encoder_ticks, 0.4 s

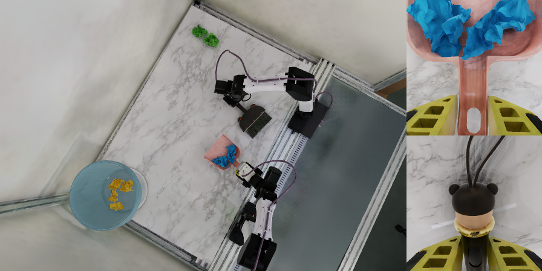R joints 21 112 75 -53 2 30, 329 -190 21, -2 -6 -100, -27 -96 6, 22. L joints -82 72 25 -17 -46 -64, 145 89 62, 74 -21 -64, -19 -98 11, 25. Camera 282 197 1344, 7 -12 -99, -87 -49 0
2286,3322,2902,1441,2071,2394,22,1117,2862,2329,1849,1522,1317,25

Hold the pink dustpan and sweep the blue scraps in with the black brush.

2280,3312,2884,1473,2048,2394,0,1267,2952,2528,1614,1720,1412,14
